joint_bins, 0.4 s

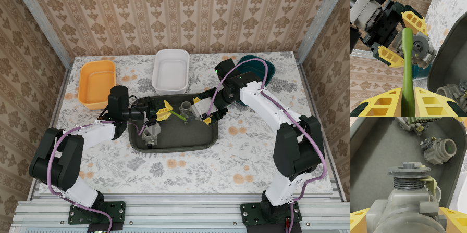R joints 19 100 82 -53 -32 -99, 327 -76 161, 6 60 -80, 78 47 41, 59. L joints -22 93 44 30 60 90, 320 43 188, 16 -98 -16, -30 10 -95, 12. Camera -154 -19 956, 50 4 -86, 1 -100 -5

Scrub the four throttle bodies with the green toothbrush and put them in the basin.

128 130 130 127 128 128 48 128 128 128 130 128 128 0
